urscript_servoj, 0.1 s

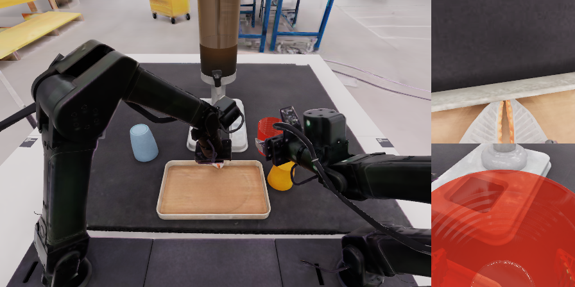R joints 28 62 15 22 0 -1, 300 -149 148, 83 37 -41, 41 -91 1, 68. L joints -43 117 73 -29 -1 -40, 317 -12 23, 22 -19 -96, -9 -98 17, 3. Camera -138 -6 545, 72 0 -69, 0 -100 0
servoj([0.4933, 1.0790, 0.2569, 0.3917, -0.0079, -0.0205]) # right
rq_move(62) # right
servoj([-0.7472, 2.0495, 1.2791, -0.4979, -0.0254, -0.6899]) # left
rq_move(245) # left

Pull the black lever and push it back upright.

rq_move(93) # right
servoj([-0.7473, 2.0654, 1.3016, -0.4938, -0.0284, -0.6898]) # left
rq_move(243) # left
